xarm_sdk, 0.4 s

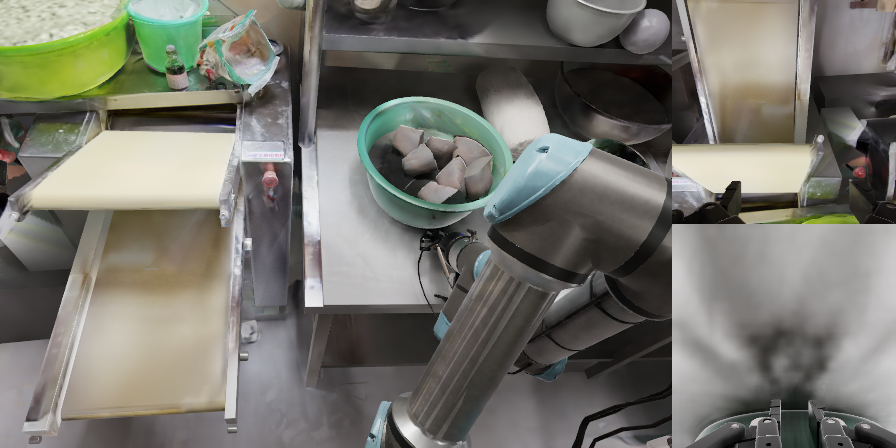R 566 -386 23, 73 0 -68, 1 100 0, 26. L 375 365 435, 48 1 -88, -1 100 1, 87. Camera 1 -3 875, 57 -13 -81, -8 -99 11
right.set_servo_cartesian([566.0, -386.3, 23.1, -179.9, 46.9, 179.8])
right.set_gripper_position(251)
left.set_servo_cartesian([374.7, 365.2, 435.2, 179.2, 28.6, 180.0])
left.set_gripper_position(848)

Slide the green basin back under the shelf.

right.set_servo_cartesian([580.6, -386.4, 30.5, -179.9, 46.9, 179.8])
right.set_gripper_position(250)
left.set_gripper_position(849)
